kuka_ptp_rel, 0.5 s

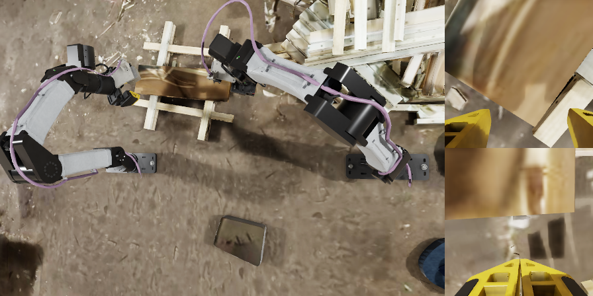R joints 55 121 93 -47 -7 -24, 246 -12 50, 4 28 -96, 98 -18 -1, 0. L joints 2 82 49 -51 17 65, 249 361 64, 12 -29 -95, -90 -44 2, 57. Camera 4 -199 883, 5 29 -96, 1 -96 -29

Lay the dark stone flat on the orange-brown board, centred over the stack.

R: PTP_REL {A1 10.92, A2 -16.24, A3 -16.00, A4 8.66, A5 6.38, A6 20.09}
R: GRIP(12.3)
L: PTP_REL {A1 -23.77, A2 -12.56, A3 -3.89, A4 4.02, A5 -2.24, A6 -25.71}
L: GRIP(63.4)
